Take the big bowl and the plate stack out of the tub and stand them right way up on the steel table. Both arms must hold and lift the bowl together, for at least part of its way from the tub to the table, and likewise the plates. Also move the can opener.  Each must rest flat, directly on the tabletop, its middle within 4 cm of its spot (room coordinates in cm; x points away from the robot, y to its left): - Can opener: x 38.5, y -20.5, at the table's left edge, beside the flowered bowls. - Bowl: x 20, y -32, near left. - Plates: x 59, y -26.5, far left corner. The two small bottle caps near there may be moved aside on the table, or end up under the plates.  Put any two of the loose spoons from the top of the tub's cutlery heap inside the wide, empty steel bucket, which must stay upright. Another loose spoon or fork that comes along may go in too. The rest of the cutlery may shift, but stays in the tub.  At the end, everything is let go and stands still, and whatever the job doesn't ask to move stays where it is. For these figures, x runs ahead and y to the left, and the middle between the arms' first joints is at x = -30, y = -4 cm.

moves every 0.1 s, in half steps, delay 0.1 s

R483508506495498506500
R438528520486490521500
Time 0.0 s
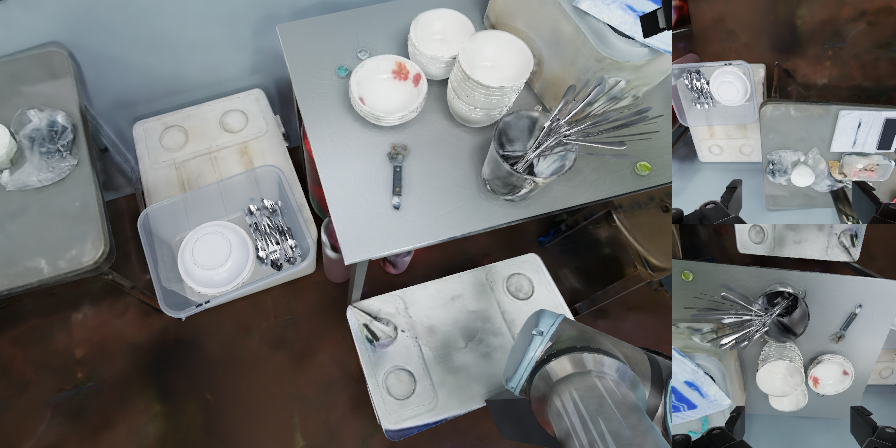C567 R588581345484587547406500466087 L371585271483588545405499468088

R370556533468482543500
R295584540445474563500
R230606531422470577500
R273588519434476562500
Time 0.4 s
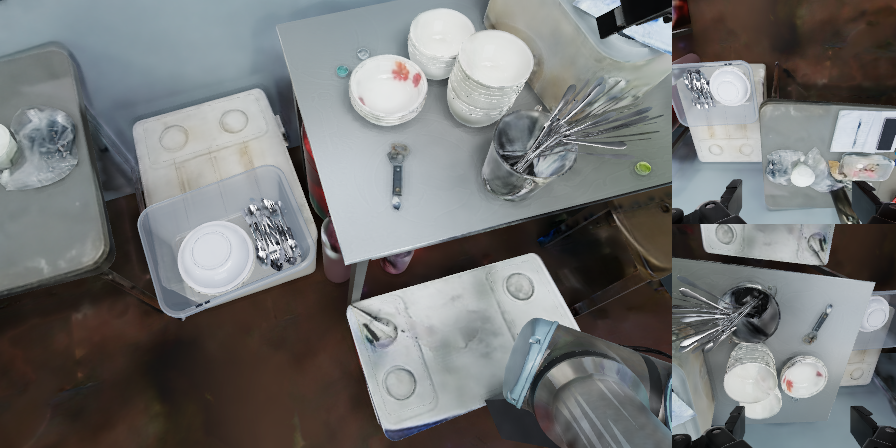C567 R571589349463588531411477461087 L371585271483588545405499468088

R247594499422476560500
R245594479416480554500
R297574478432484539500
R306570467432486533500
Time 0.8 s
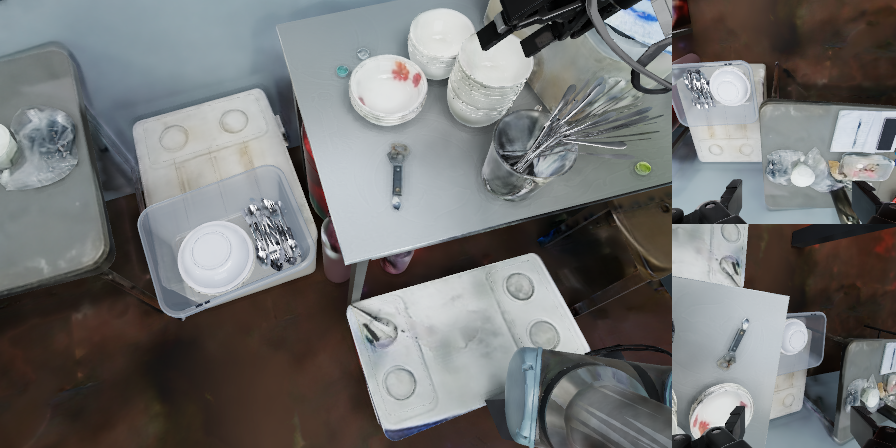C567 R541600349440580499425443466087 L371585271483588545405499468088

R349556467445490523500
R394540475460492516500
R433524483475496510500
R465512490485498505500
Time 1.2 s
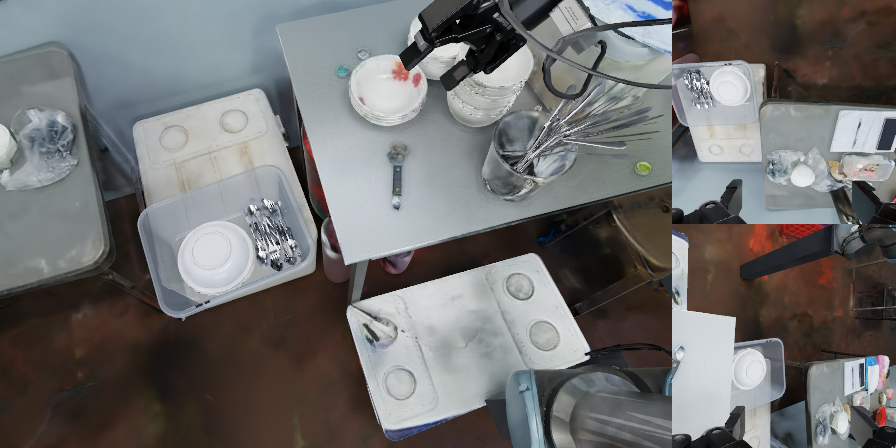C567 R524607346434572480432431476087 L371585271483588545405499468088

R482506496494498501500
R490502497
R496500500
hold
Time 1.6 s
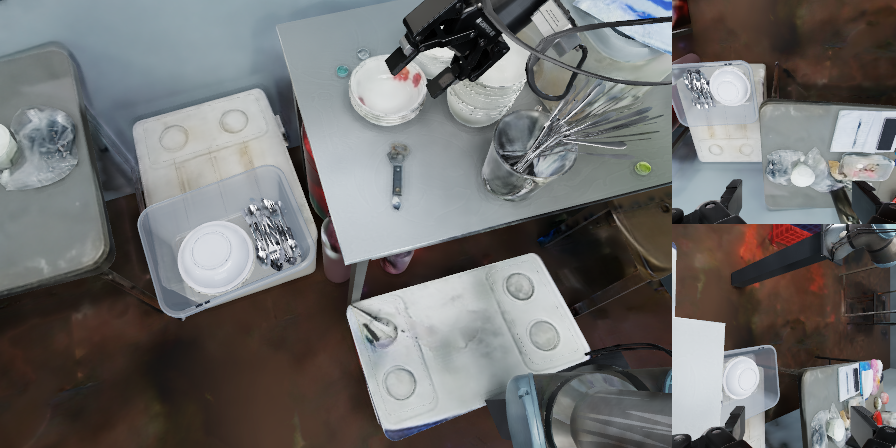C567 R522607345433571477433429478087 L371585271483588545405499468088

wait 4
L502500504
L504502519
L510506543498500498500
L515510574496500498500
L524516605494502495500
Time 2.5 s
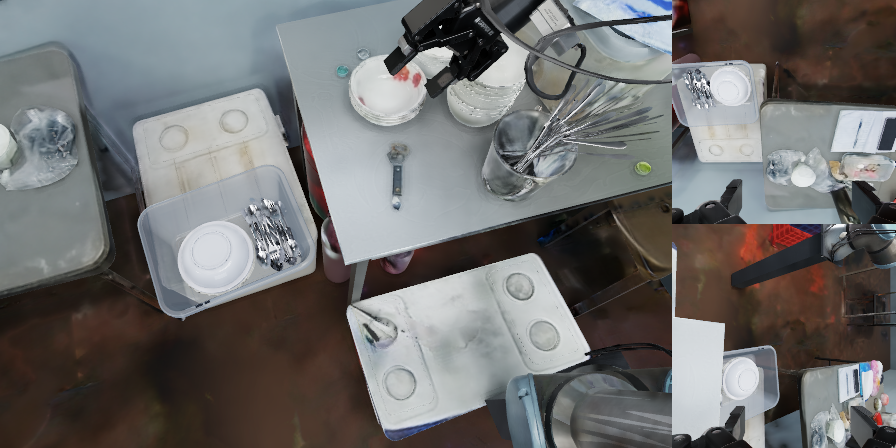C567 R522607346433571477433430477087 L371585274484588544405499468088

L533528636491502493500
L544542665489502491500
L555560692487502491500
L567582716487502491500
